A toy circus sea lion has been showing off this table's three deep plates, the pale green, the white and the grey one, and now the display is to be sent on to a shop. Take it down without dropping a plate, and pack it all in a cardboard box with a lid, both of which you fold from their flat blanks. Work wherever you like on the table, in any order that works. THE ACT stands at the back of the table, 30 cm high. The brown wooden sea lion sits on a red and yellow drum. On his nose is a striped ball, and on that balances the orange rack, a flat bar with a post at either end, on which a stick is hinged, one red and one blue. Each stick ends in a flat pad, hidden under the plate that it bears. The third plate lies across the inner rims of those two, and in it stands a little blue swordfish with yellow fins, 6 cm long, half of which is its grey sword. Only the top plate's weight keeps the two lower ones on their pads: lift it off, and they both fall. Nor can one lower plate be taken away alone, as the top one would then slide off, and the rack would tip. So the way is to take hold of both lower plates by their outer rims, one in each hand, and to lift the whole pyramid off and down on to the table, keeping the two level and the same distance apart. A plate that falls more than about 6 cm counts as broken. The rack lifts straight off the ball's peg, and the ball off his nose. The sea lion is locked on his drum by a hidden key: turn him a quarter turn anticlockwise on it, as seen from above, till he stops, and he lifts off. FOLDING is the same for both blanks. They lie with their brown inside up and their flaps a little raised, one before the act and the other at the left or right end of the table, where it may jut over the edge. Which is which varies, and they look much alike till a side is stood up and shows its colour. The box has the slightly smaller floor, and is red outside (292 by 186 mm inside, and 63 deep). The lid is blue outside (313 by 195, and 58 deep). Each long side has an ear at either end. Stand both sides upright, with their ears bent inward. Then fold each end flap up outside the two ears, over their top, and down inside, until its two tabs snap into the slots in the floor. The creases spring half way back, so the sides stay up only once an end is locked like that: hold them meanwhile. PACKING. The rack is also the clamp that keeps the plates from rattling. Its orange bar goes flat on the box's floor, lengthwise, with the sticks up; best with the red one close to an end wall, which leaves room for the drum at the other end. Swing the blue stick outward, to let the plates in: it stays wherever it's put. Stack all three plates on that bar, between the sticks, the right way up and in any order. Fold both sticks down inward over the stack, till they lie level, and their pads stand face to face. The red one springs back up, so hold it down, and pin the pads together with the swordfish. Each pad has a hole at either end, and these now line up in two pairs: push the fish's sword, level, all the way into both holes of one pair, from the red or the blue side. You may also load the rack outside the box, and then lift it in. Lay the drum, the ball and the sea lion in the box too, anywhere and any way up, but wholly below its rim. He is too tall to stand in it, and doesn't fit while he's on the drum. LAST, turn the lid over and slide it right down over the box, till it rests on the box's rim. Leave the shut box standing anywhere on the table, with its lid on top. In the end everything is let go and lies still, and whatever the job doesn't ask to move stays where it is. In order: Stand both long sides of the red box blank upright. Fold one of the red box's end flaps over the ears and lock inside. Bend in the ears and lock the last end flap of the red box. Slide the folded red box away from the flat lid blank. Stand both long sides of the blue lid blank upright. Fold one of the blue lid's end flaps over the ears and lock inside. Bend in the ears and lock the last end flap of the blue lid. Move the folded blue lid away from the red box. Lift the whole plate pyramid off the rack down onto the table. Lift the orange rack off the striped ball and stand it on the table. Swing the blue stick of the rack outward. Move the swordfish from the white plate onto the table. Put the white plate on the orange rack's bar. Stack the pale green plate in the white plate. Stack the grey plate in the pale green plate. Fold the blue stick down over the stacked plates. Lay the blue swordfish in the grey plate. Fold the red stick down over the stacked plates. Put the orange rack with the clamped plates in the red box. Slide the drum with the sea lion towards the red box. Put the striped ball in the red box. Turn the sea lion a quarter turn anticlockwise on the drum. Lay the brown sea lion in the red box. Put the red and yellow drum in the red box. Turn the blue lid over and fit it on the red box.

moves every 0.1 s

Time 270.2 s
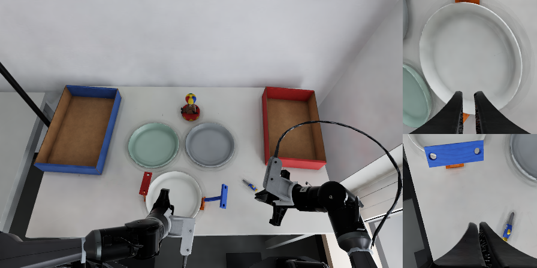C562 R543677297447583519532499595006 L479683292506589546489546412014

R492504499494501505500 L496494539500477507500
R492504498494501505500 L495499541499477507500
R492504499494501505500 L496500541499477507500
R492504499494501505500 L496501541499476506500
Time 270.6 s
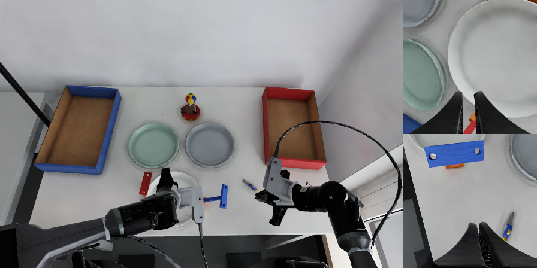C562 R543677297447583519532499595006 L480680305495589545511546412014

R492504499494501505500 L495500541499476506500
R492504499494501505500 L494499541499476506500
R492504499494501505500 L494498540499477506500
R494503499495501504500 L494502539499477505500
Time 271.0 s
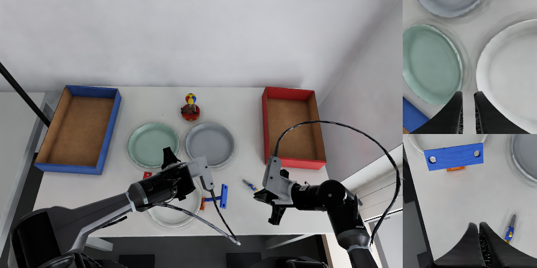C562 R542677297445582518533501594006 L481679319483589542534545418014

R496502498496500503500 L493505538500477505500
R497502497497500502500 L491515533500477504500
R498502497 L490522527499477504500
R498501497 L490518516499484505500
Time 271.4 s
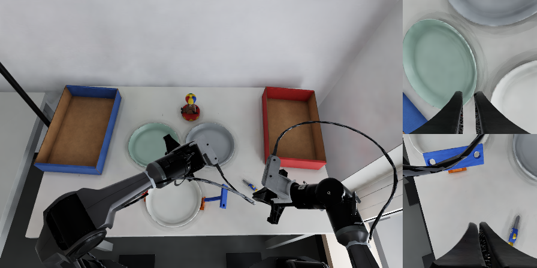C562 R542678297444581516534504594006 L481682329475589538551545427014

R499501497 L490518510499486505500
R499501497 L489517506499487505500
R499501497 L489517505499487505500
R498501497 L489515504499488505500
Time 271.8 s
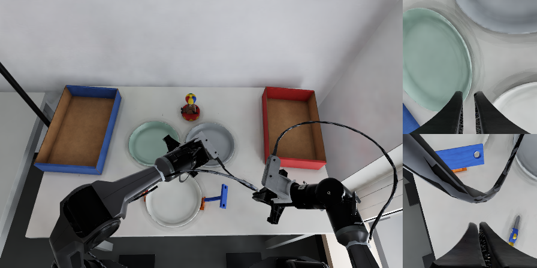C562 R542678297444581516534505594006 L481690333470589533561545435014

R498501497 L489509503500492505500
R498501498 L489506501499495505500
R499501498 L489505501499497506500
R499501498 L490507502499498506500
